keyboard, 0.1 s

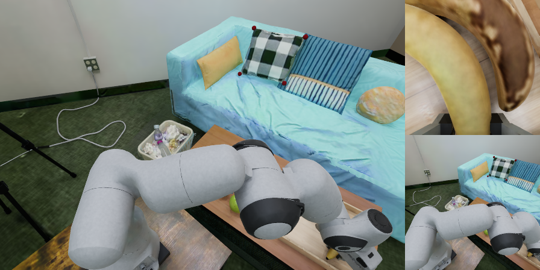R 510 874 252, 1 100 1, 48 0 -87, 28. Camera 901, 1 72 70, 100 -2 0

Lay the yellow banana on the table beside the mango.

> a13 r19 w12 x5
